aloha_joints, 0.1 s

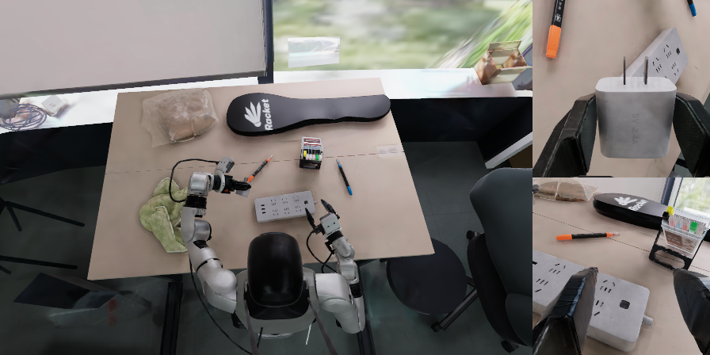R joints 13 -21 -11 -44 16 22 24, 262 -144 114, 90 42 -13, 43 -89 13, 56. L joints -77 43 -27 40 -37 81 -61, 353 93 106, 12 -76 -64, -43 -62 66, 48. Camera -29 13 1066, 39 0 -92, -4 -100 -2
[-1.349, 0.745, -0.479, 0.700, -0.647, 1.415, -1.058, 0.59, 0.224, -0.364, -0.186, -0.772, 0.282, 0.382, 0.425, 0.68]

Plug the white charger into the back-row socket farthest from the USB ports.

[-1.295, 0.669, -0.198, 0.706, -0.753, 1.512, -0.883, 0.05, 0.171, -0.330, -0.078, -0.755, 0.226, 0.328, 0.350, 0.69]
